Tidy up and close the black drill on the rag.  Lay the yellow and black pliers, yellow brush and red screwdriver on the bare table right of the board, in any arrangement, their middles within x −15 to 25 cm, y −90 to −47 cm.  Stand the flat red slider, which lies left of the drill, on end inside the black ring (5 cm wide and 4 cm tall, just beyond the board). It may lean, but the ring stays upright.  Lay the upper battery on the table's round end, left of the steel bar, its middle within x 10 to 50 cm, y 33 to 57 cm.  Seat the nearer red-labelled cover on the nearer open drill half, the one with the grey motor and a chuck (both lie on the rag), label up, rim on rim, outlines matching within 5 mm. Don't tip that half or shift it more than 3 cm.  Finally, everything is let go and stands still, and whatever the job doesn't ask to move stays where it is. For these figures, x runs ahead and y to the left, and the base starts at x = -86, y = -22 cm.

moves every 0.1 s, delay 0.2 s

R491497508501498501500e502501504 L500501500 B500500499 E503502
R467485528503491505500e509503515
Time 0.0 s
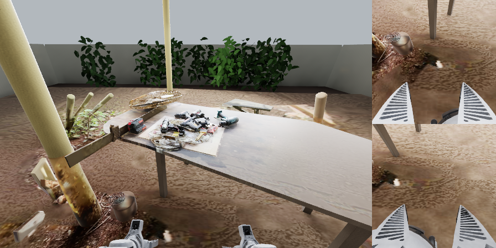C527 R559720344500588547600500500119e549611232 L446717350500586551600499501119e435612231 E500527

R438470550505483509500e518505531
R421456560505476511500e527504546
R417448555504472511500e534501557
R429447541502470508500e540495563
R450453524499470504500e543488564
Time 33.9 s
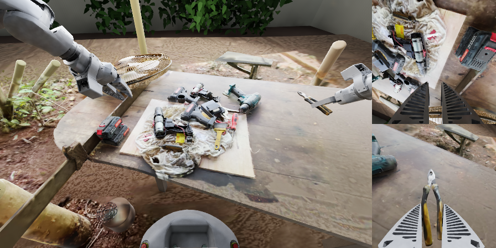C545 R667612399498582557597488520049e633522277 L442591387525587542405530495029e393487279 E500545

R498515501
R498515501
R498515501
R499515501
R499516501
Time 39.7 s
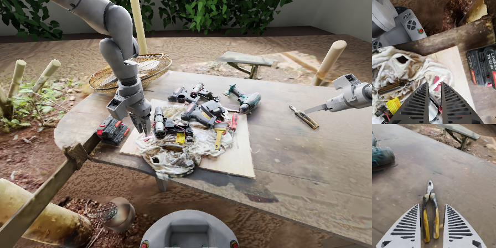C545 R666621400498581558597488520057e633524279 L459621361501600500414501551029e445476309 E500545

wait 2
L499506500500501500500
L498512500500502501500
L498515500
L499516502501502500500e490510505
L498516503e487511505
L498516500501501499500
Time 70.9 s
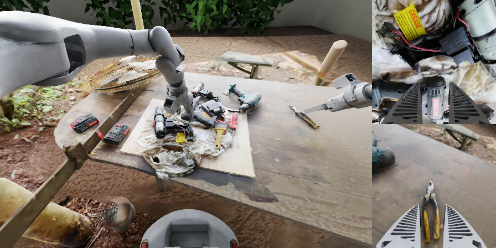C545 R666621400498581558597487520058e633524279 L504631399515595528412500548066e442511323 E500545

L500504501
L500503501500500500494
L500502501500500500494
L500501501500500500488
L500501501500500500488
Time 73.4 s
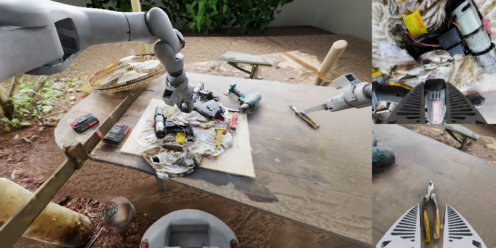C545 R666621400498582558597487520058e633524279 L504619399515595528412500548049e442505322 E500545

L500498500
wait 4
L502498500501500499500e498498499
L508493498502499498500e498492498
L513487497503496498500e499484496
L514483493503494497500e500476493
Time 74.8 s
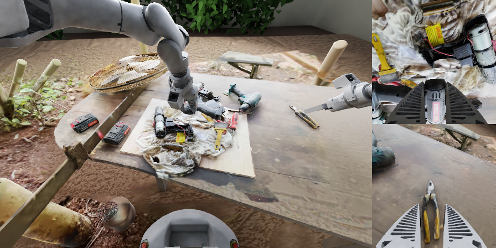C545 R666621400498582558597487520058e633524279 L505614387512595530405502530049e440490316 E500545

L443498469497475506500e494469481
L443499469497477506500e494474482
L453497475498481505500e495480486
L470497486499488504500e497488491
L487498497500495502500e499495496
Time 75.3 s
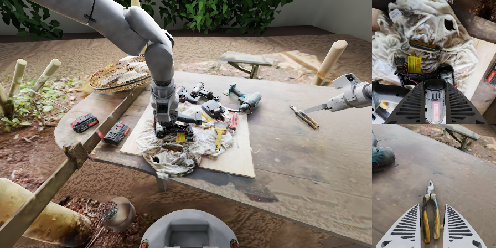C545 R666621400498582558597487520058e633524279 L481616371493597524400495493049e438478310 E500545

L496499501
L498500502
L498501502
L498501501
L498501501
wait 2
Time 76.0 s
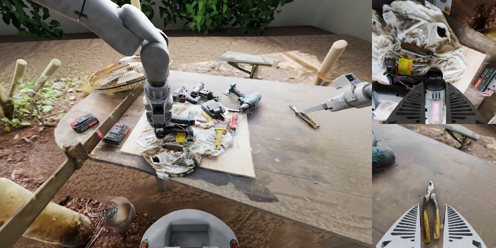C545 R666621400498582558597487520058e633524279 L476615368489597522401492486049e437476308 E500545

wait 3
L500510500e501505504
L500529499e505515511
L501536497500499500500e506519514
L501523495e504512509
L501508497
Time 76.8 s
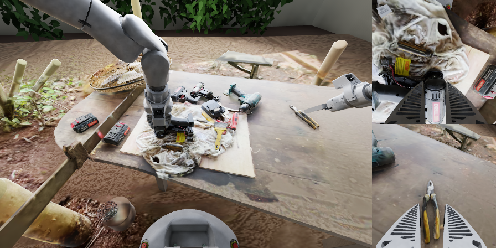C545 R666621400498582558597487520058e633524279 L475621369489597523401492485049e438478309 E500545

L501502499
L501502500
L501502500
L501502500
hold
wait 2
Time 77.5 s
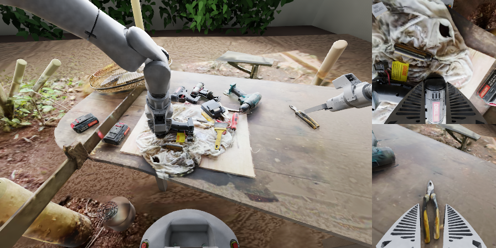C545 R666621400498582558597487520058e633524279 L475625368489597522402492484049e439480311 E500545

hold
L501502500
L500505500
L500505500
L500504501
L500502501500500500520
L500501501500500500520
L500501500500500500514
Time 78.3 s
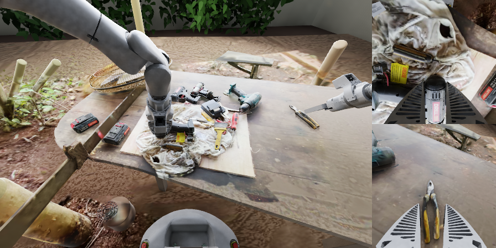C545 R666621400498582558597487520058e633524279 L475626368489597522401492485055e439481312 E500545

hold
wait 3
L500494499
L501488498
L501484498
L501483497
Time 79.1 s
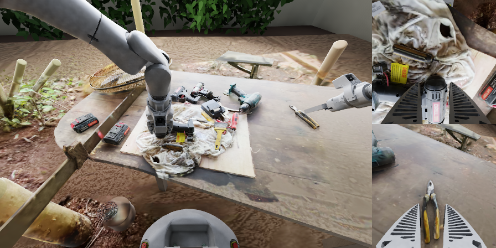C545 R666621400498582558597487520058e633524279 L475625368488597523402492485068e439481311 E500545

L502482496
L502483497
L501483498
L500483498
L501482498
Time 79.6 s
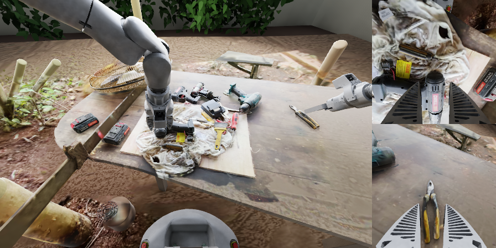C545 R666621400498582558597487520058e633524279 L476618367488597523402492484068e438477308 E500545

L501482498
L501482499
L500483499
L500489499
L500494499
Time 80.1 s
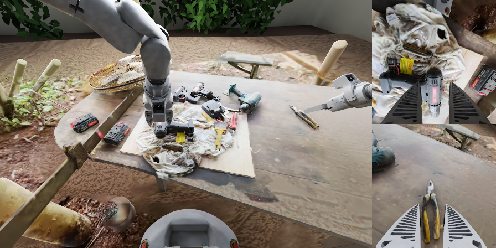C545 R666621400498582558597487520058e633524279 L476611367488597523402492485068e437473306 E500545

L501497499
L501497499
L501498498
L500498498
L500498499
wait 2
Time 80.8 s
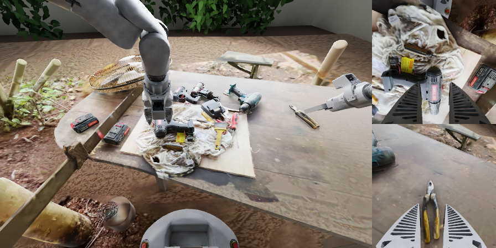C545 R666621400498582558597487520058e633524279 L476609367488597523402492485068e436472305 E500545

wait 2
R495499502500498500500e499500502
R481498508500493499500e498498505
R460495516499485497500e496495509
R436492522500477495500e494493513
R416491523500471493500e493490515
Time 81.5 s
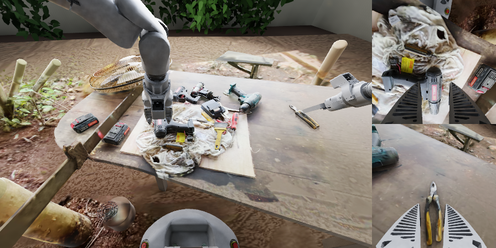C545 R659620403494582557594486530058e632523281 L476609367489597523402492485068e436472305 E500545

R399489520500466493500e491488518
R386487514500460492500e488486522
R379489501499456489500e486485523
R376491488499453488500e484484524
R379495473499450487500e482483524
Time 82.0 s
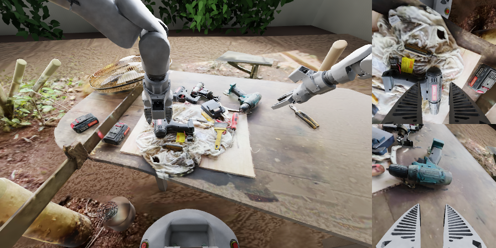C545 R610617409475586545556475579058e627517289 L476609367489597523402492485068e436472305 E500545

R389498459499449485500e481483523
R401500448499449483500e479483522
R418502442499450482500e478483521
R435504441499452482500e478483519
R452504444500454482500e478484517
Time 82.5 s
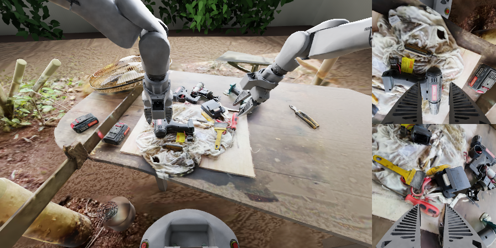C545 R559617388473595518468474591058e618509300 L476609367489597523402492485068e436472305 E500545

R466503449501458482500e479486515
R476502457502462483500e481487512
R484501466502468485500e483489510
R491500475502474488500e486491508
R495499483502481491500e490493505
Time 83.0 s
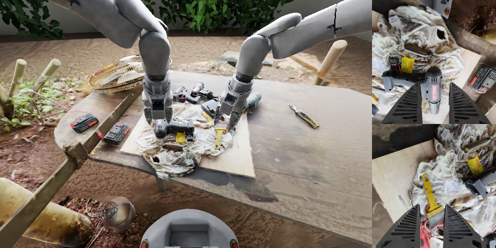C545 R544619365496600508412492547058e609503307 L476609367489597523402492485068e436472305 E500545

R497498490501488495500e494495503
R498498496501495498500e497498501
hold
hold
R500499503
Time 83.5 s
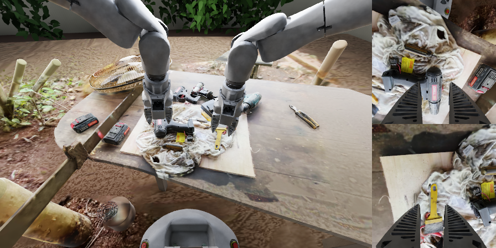C545 R542619360502600509404499530058e605501309 L476609367489597523402492485068e436472305 E500545

R500499503
hold
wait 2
R499505501
R499511501
R498516500500499500500
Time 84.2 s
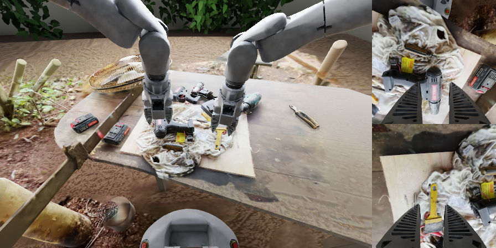C545 R542619361503599510404500529058e605502309 L476609367489597523402492485068e436472305 E500545

R498518499
R499514498
R500514498
R500516499
R500518498
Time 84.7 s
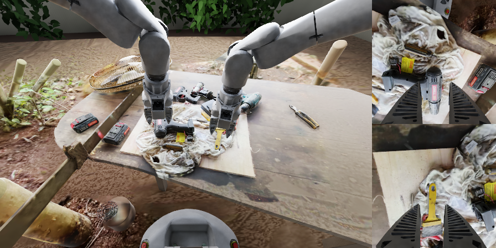C545 R541624362502599511404499528058e604504311 L476609367489597523402492485068e436472305 E500545

R500519497
R500514497
R500510497
R500509498
R501508498
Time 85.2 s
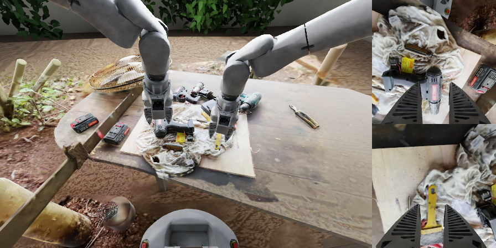C545 R541630362502599510404499528058e603507312 L476609367489597523402492485068e436472305 E500545

R501507498
R501505499500500500492
R500504499500500500492
R500503498499500500484
R500503497499500500484
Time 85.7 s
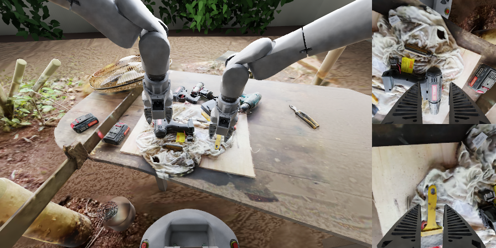C545 R541632362503599511404499529049e603507312 L476609367489597523402492485068e436472305 E500545

R500503497499500500484
R500503496499499500484
R500502497499500500484
R500502497499500500484
R500502498500500500492
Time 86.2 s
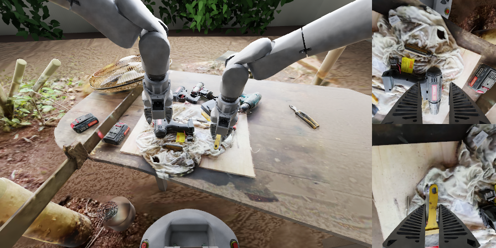C545 R541632362503599511404499528030e603508312 L476609367489597523402492485068e436472305 E500545

R500502497500500500492
R500496497499500500492
R500490497
R500485498
R500483500500500500487
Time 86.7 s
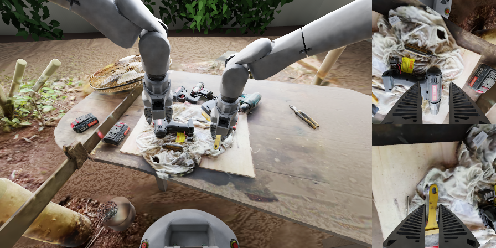C545 R542631362503599510404500528020e603507312 L476609367489597523402492485068e436472305 E500545

R499483501501500500488
R499483501500500500491
R500500500
R500500500
hold
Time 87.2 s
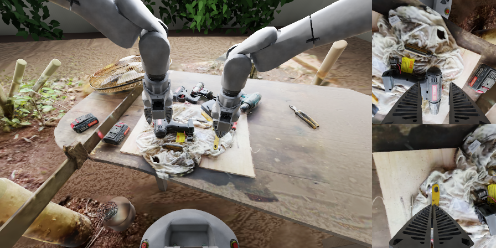C545 R542625361503599510404500528000e604504311 L476609367489597523402492485068e436472305 E500545

R500498501
R501498501
R501498501
R500498501500500500540
R500498501500500500540
R501499501500500500540
R500499501500500500522
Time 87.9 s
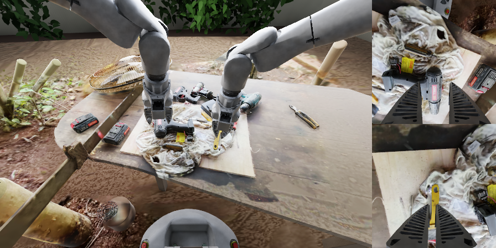C545 R542626361503599510404500528024e604504311 L476609367489597523402492485068e436472305 E500545

R500500500500500500512
hold
hold
hold
hold
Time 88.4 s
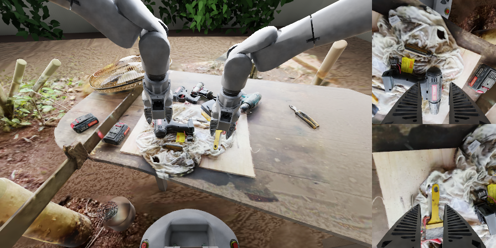C545 R542626361503599510404500528055e603505311 L476609367489597523402492485068e436472305 E500545

R498506500
R497511501
R496516501500499500500
R496517501
R497513500
R499510500
R500509501
R500508500
